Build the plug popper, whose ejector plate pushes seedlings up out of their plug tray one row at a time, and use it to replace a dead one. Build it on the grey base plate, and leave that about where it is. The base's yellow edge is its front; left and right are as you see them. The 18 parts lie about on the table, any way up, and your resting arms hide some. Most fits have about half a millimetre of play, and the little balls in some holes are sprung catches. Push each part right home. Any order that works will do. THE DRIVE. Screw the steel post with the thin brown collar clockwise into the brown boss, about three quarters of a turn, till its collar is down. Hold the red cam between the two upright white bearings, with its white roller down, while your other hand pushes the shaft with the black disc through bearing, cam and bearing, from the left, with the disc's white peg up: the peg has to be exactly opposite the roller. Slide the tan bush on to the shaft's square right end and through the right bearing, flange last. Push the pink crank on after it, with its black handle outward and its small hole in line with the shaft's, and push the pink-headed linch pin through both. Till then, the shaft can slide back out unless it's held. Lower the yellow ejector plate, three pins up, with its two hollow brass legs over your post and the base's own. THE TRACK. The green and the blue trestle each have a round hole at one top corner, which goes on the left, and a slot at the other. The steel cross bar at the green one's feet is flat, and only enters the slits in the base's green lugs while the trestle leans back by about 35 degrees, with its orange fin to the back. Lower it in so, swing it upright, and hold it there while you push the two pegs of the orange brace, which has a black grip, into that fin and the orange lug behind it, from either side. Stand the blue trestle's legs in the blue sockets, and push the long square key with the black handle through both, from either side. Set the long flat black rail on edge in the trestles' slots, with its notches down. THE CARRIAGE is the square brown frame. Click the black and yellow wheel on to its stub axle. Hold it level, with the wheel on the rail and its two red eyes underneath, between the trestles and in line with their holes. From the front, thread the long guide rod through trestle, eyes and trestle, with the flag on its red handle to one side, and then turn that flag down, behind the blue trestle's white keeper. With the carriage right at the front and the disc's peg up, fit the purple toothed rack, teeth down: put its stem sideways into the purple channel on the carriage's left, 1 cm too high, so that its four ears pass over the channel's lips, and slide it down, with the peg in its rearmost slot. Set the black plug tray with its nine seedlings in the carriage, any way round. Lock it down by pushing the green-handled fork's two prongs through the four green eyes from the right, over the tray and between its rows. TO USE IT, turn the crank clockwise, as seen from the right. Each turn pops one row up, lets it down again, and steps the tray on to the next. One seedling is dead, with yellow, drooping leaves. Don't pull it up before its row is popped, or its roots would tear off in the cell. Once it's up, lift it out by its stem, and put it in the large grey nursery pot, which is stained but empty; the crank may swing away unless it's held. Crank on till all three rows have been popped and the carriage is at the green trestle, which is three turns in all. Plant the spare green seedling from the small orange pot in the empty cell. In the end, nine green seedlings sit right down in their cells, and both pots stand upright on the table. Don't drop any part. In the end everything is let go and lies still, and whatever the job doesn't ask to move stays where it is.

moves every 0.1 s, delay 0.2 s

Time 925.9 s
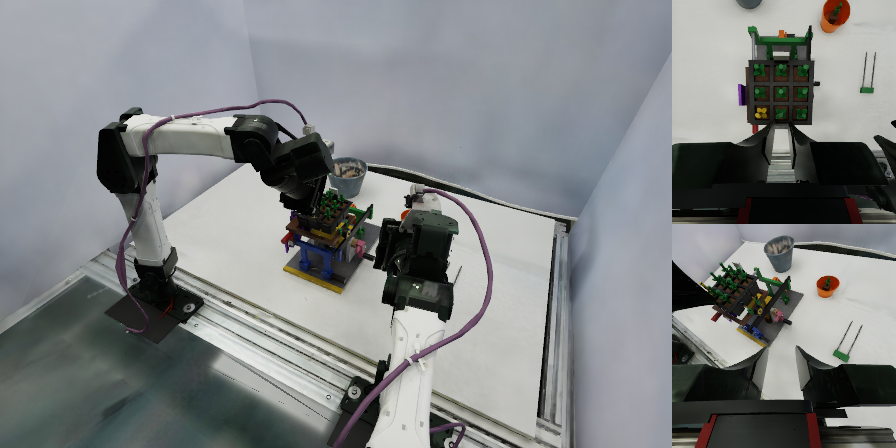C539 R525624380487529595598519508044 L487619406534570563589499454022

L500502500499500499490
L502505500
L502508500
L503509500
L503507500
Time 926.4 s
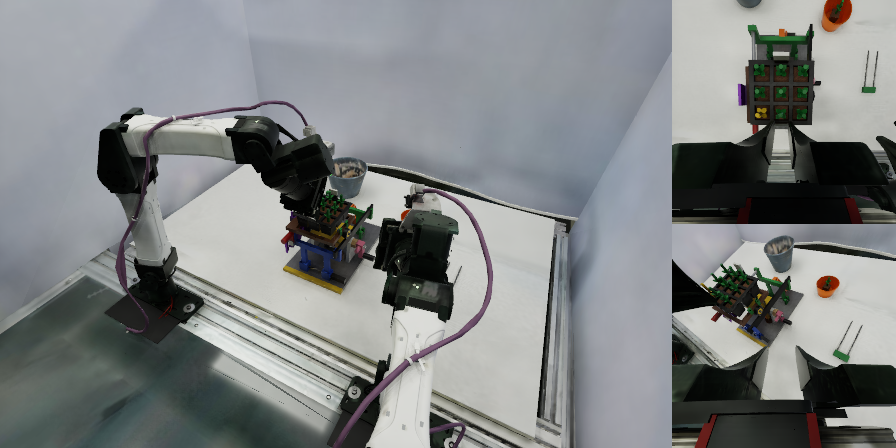C539 R525624380487529595598519508044 L486620406533571563589500454022

L502506500
L501505500499500498490
L501505500
hold
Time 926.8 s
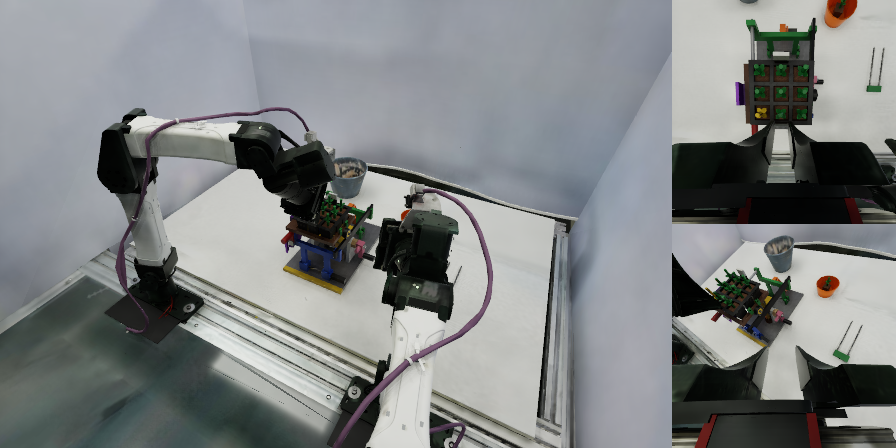C539 R525624380487529595598519508044 L486624406532571563589501454022

L502498500
L502497500499500497490
L502497500
L501497500
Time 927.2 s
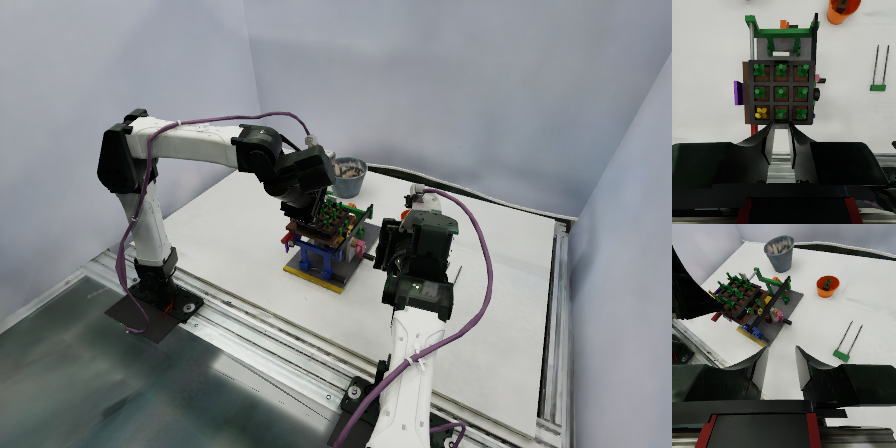C539 R525624380487529595598519508044 L486625406532571563589502454022

L501497500
L501497500
L501497500
L501497500
L501497500
L501496500
L500495500
L500495500
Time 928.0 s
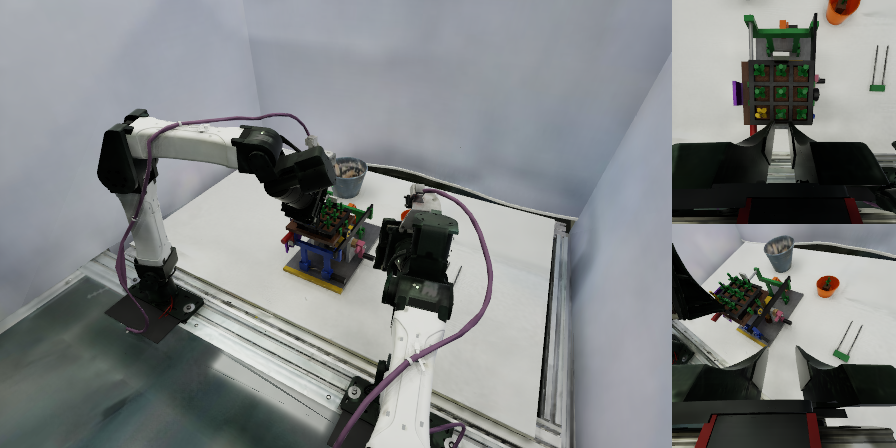C539 R525624380487529595598519508044 L486625406532571563589501454022

L499496500
L499495500
L499496500
L499496500
L499496500
L499496500
L499495500
L499496500
L499497500
L499498500
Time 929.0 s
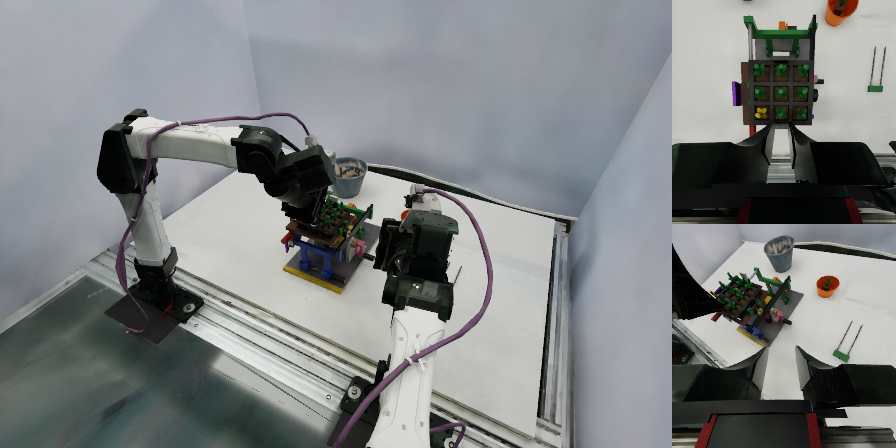C539 R525624380487529595598519508044 L487625406533571563589500454022

hold
hold
L500500500
L500501500
L500501499
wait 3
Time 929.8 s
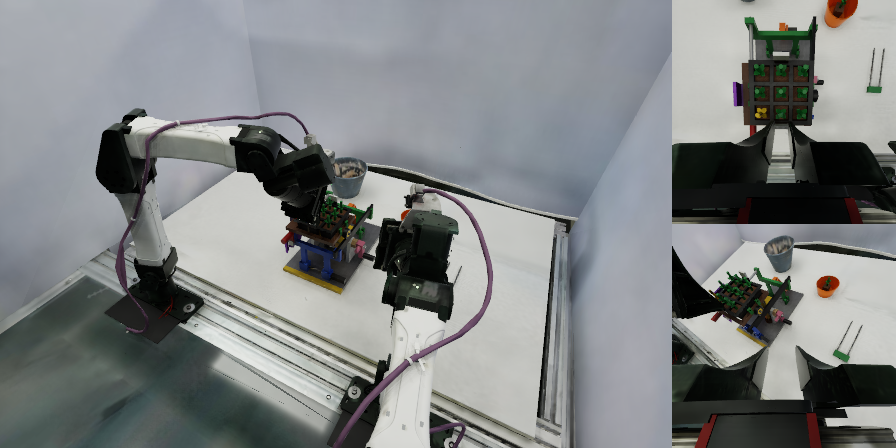C539 R525624380487529595598519508044 L486625406533571563589500454022

hold
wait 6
L499501499
hold
hold
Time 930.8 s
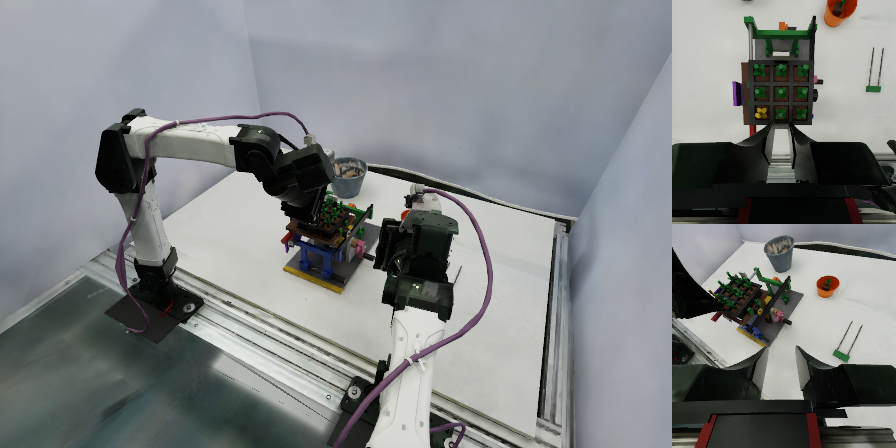C539 R525624380487529595598519508044 L486625406533571562589499454022

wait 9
L500501500
hold
hold
hold
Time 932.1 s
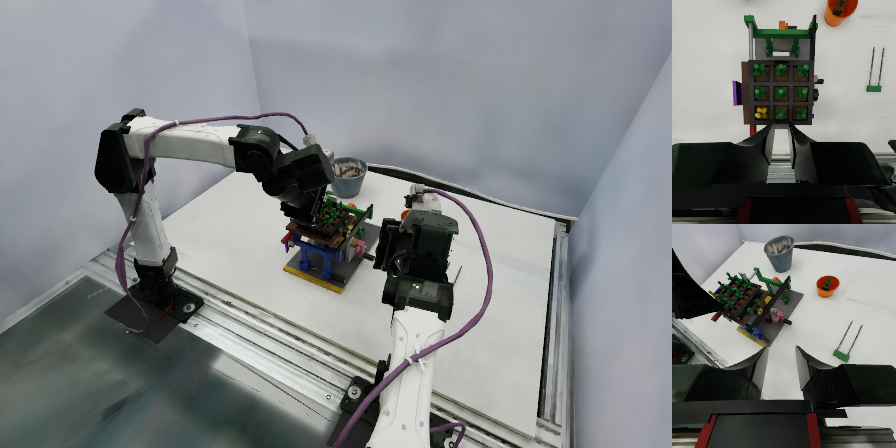C539 R525624380487529595598519508044 L486625406533571562589499454022

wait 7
L501501500
L502502500
L502504500
L501505500
L500507500
L499507500
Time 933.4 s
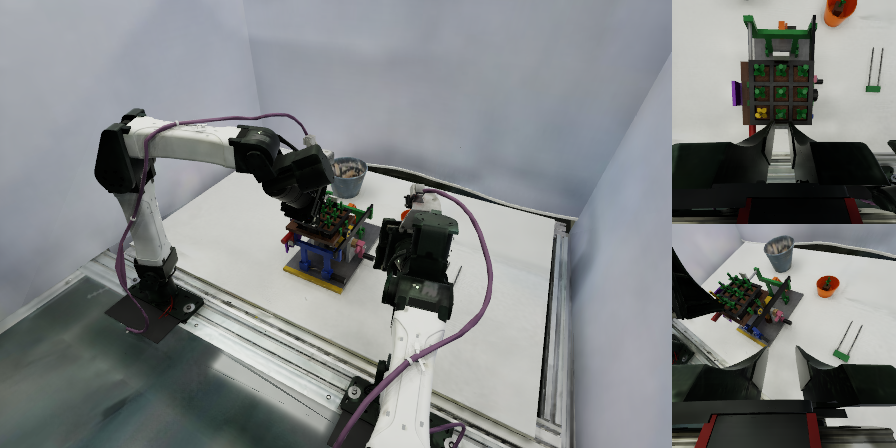C539 R525624380487529595598519508044 L486625406533571562589499454022

L500505500
hold
hold
hold
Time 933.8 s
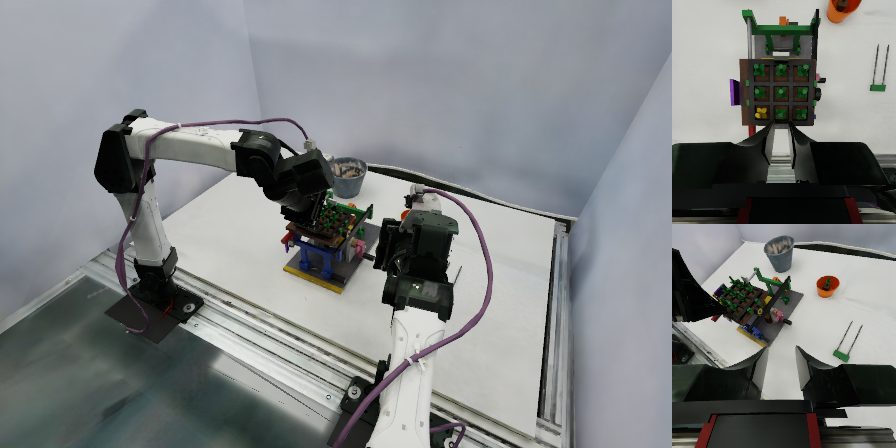C539 R525624380487529595598519508044 L486628406533571562589500454022

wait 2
L501501500
L502503500
L502504500
L502505500
L501506500
L500507500
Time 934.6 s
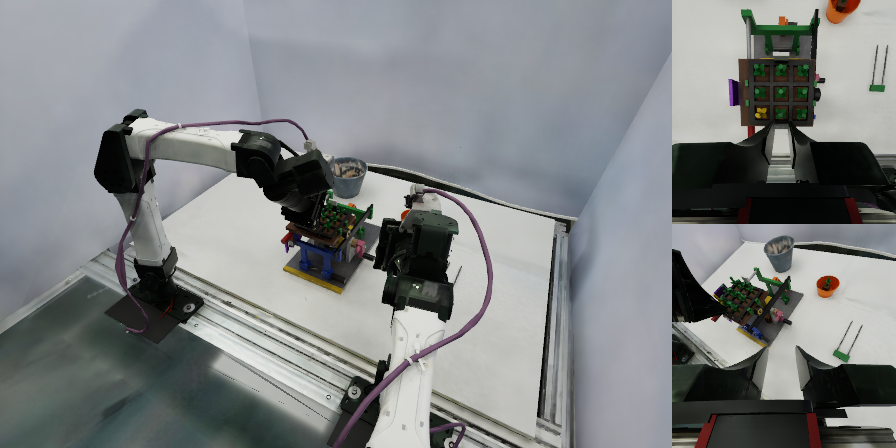C539 R525624380487529595598519508044 L486628406533571562589499454022

L500505500
L500502500
hold
hold
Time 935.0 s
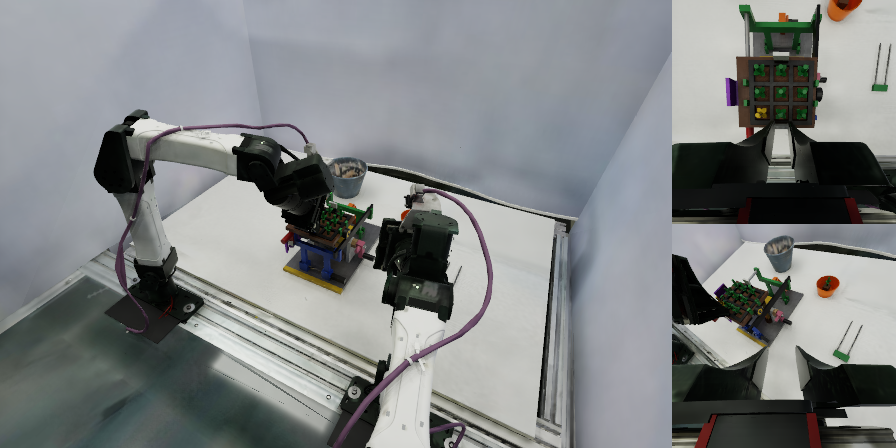C539 R525624380487529595598519508044 L486630406533571562589499454022

L500500500500500500514
L500500500500500500512
L500500500500500500511
L499502500
L498506500500500503500
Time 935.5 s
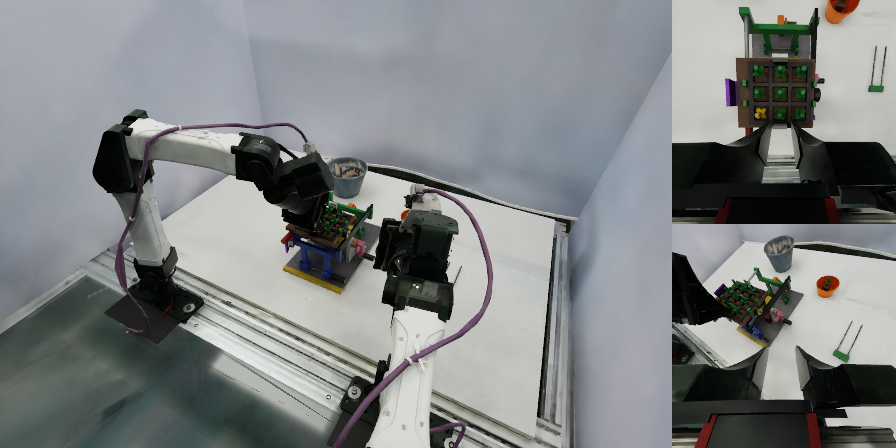C539 R525624380487529595598519508044 L487629406535570562589497454033

L498506500500500504500
L498506500500500503500
L498506500500500504500
L498506500500500503500
L498506500500500503500
L498506500500500504500
L498506500500500504500
L498506500500500504500
L498506500500500504500
L498506500500500503500
L498506500500500503500
L498506500500500503500
L498506500500500503500
L498506500500500503500
L498506500500500503500
L498505500500500503500
L499505500
L500504500
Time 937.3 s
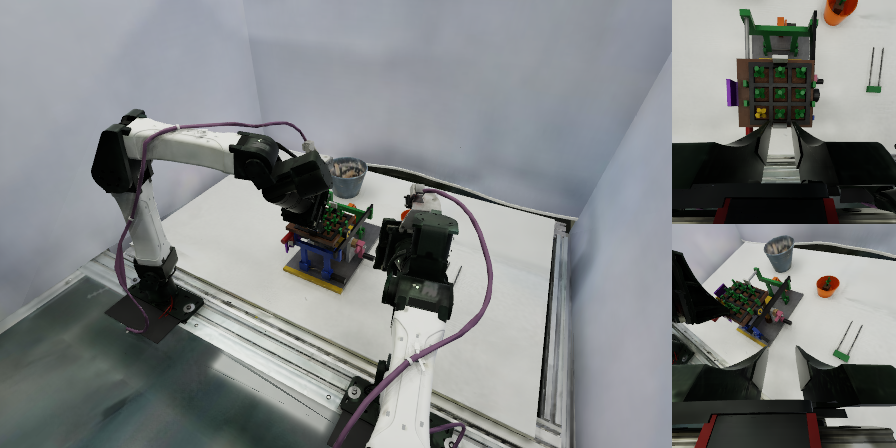C539 R525624380487529595598519508044 L487629406535570562589497454033

hold
hold
hold
hold
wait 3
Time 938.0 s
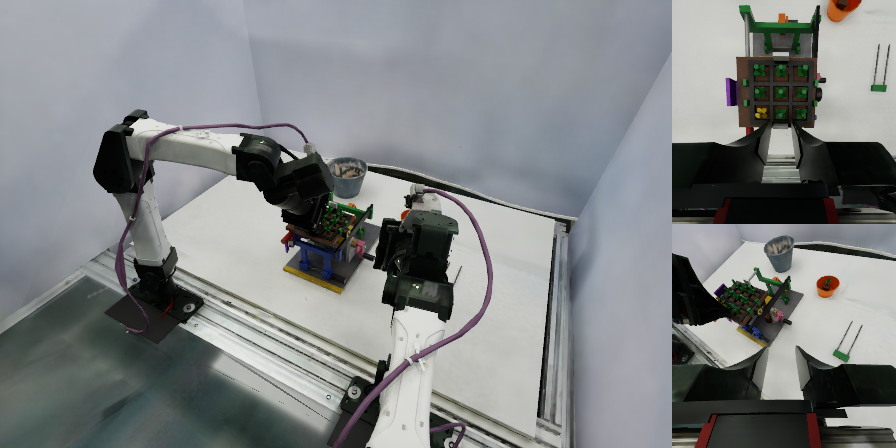C539 R525624380487529595598519508044 L486630406533571562589499454033

hold
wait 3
R511505502493505501530 L498493498
R521510505487510501530 L497487497
R531514507480514501521 L494482495500501502500
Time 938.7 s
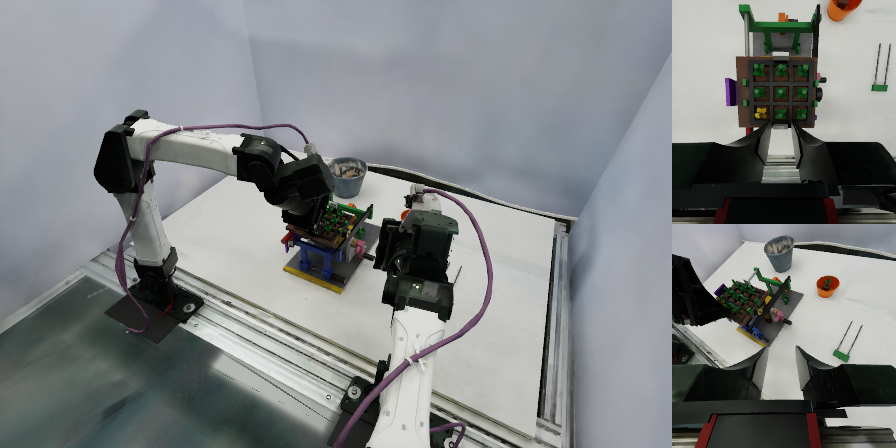C539 R525624380487530595598519508048 L486630406533571562589499454033

R537514508477517501500 L491481493501501503500
R539514507476517500500 L490476493499507505500
R538516505476517500500 L489472491497512506500
R534517501477514500500 L489466502495515504500
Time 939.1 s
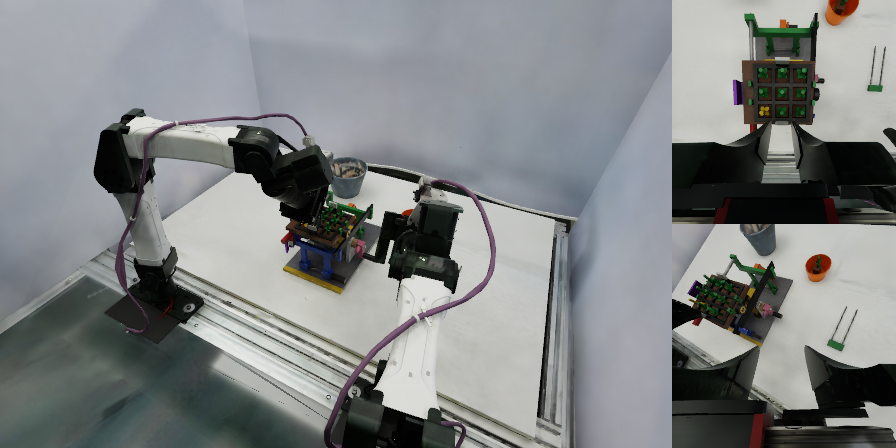C539 R532629383495547588597522494074 L485625405533571562589500453033

R531517499479513499500 L489462511494518502500
R526512496483511499500 L487464518494517500500
R524510496484509499500 L483466525496517497500
R525511496484509499500 L481469526498520495500
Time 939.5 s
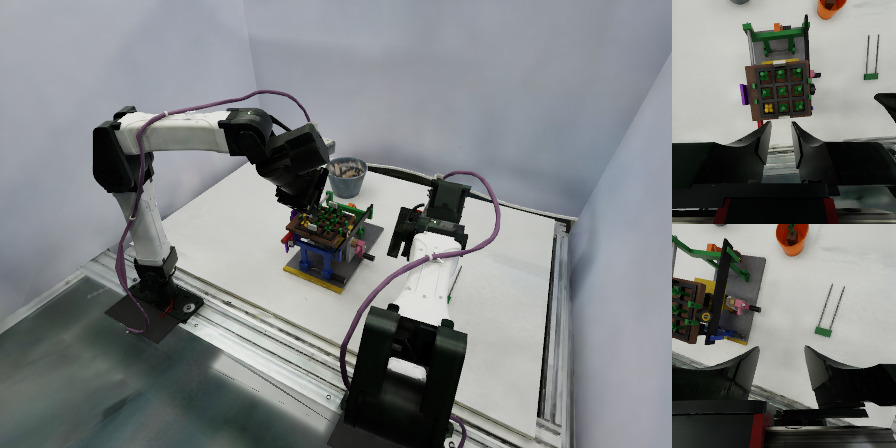C539 R541637386504567575595520477074 L484617407536575556583501444033

R525512496483509499500 L482473526499520494500
R524514495483509499500 L481479527502521493500
R524514494482508500500 L482483527505522492500
R524513494483508500500 L483487524506523492500
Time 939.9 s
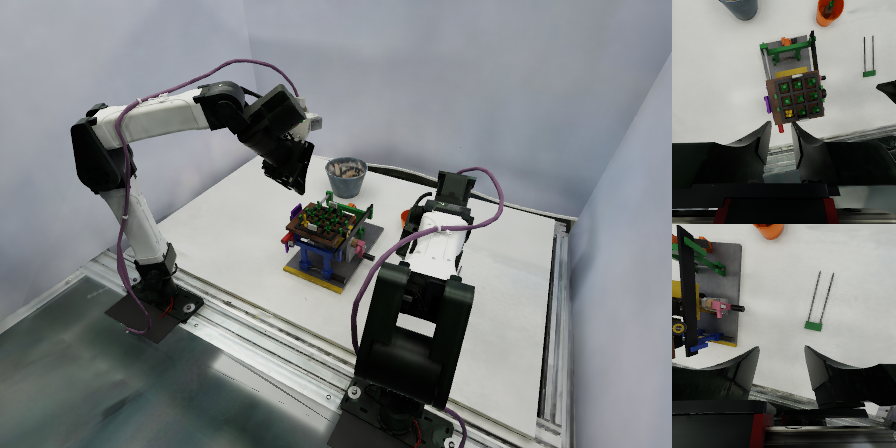C539 R547641386509577563593516467074 L477609417543575550577498436033

R525515493482508500500 L481486524510523491500
R525517491481508500500 L481485524513523489500
R522515490482507500500 L484487520514521490500
R525517492482507500500 L482487520517521490500
